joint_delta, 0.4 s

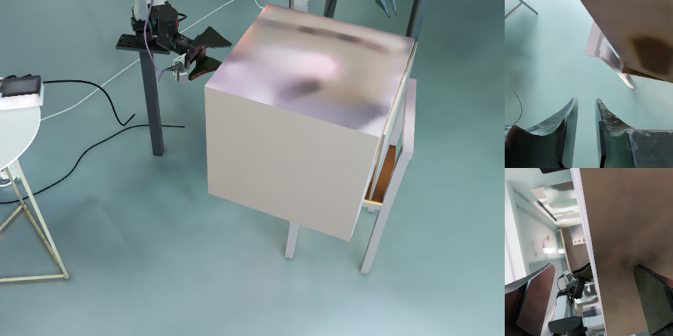R joints 28 112 89 9 -43 87, 408 91 873, 31 93 -18, -17 -14 -98, 87. L joints 106 82 84 -75 62 100, 49 598 865, 81 37 -45, 17 -89 -42, 19. Camera 1708 303 1802, -68 -6 -73, -12 99 4

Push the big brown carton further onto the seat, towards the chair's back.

R517597614460466479500 L500500500500500500501
